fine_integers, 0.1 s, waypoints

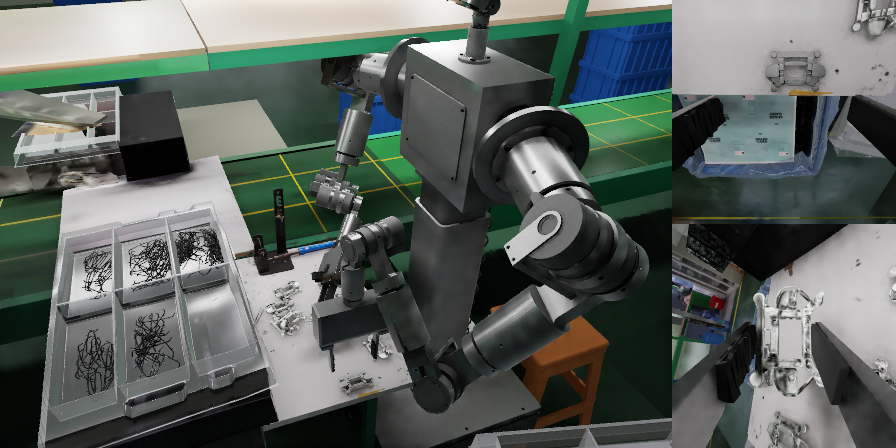R 336 89 107, 56 63 -54, 10 -70 -71, 39. L 317 254 111, 0 5 -100, -100 0 0, 94. Camera 608 947 985, -28 -78 -56, -94 34 0
33635,8883,10722,-22331,1727,-7450,3879,31673,25438,11062,-21965,22005,584,9363

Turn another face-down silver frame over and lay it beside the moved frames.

32935,8527,10973,-21572,1965,-7000,2592,31675,25455,11065,-21903,21976,561,9332
